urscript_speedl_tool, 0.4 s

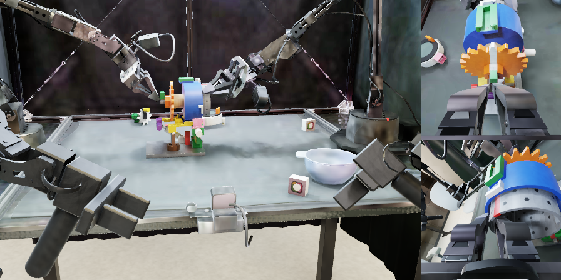R -5 199 1067, -76 32 -56, -18 72 67, 3. L -147 216 1077, 65 73 21, 14 16 -98, 0. Camera 369, 0 30 95, 100 0 0

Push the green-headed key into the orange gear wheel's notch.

speedl(in_tool([0.001, 0.000, 0.000, 0.00, 0.00, 0.00]), a=5) # right
rq_move(255) # right
speedl(in_tool([-0.031, -0.008, -0.047, 0.00, 0.02, -0.02]), a=5) # left
rq_move(83) # left
